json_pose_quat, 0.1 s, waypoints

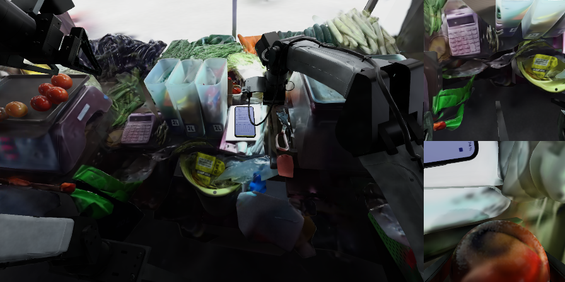R 560 -79 133, 47 -8 -88, 88 2 47, 62. L 272 348 402, 46 -2 -89, -3 -100 1, 98. Camera -14 18 566, 62 16 -77, 16 -98 -8
{"right": {"position": [0.560, -0.079, 0.133], "rotation": [0.201, 0.686, 0.684, 0.144], "gripper": 0.062}, "left": {"position": [0.272, 0.348, 0.402], "rotation": [0.008, 0.972, -0.011, 0.235], "gripper": 0.098}}

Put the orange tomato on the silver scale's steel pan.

{"right": {"position": [0.560, -0.079, 0.129], "rotation": [0.200, 0.688, 0.684, 0.137], "gripper": 0.056}}
